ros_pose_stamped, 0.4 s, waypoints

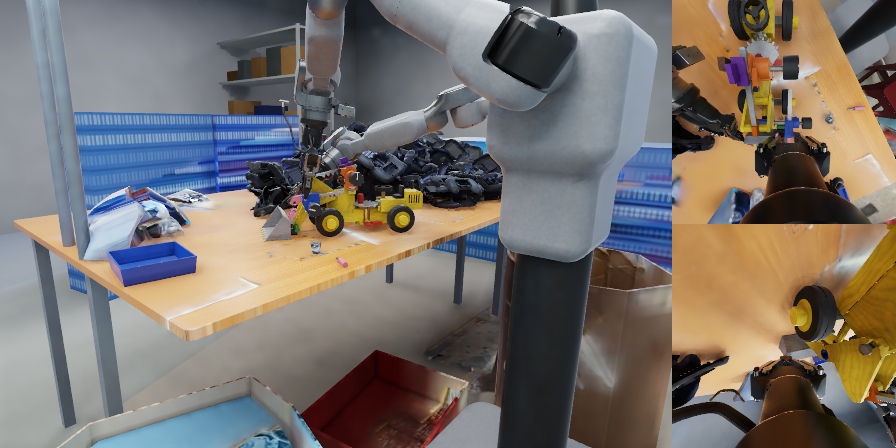R 701 77 53, 19 80 -57, -89 39 24, 0. L 557 110 113, 9 11 -99, -83 55 -1, 20. Camera -249 853 295, 67 -71 -23, -73 -68 0
right_pose: {position: {x: 0.7013, y: 0.0770, z: 0.0527}, orientation: {x: -0.439, y: 0.770, z: 0.339, w: 0.316}}
right_gripper: {position: 0.0000}
left_pose: {position: {x: 0.5565, y: 0.1103, z: 0.1133}, orientation: {x: -0.473, y: 0.878, z: 0.029, w: 0.065}}
left_gripper: {position: 0.0197}

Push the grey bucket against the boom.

right_pose: {position: {x: 0.7014, y: 0.0767, z: 0.0528}, orientation: {x: -0.439, y: 0.770, z: 0.339, w: 0.317}}
left_pose: {position: {x: 0.5660, y: 0.1027, z: 0.1132}, orientation: {x: -0.474, y: 0.878, z: 0.026, w: 0.063}}
left_gripper: {position: 0.0000}
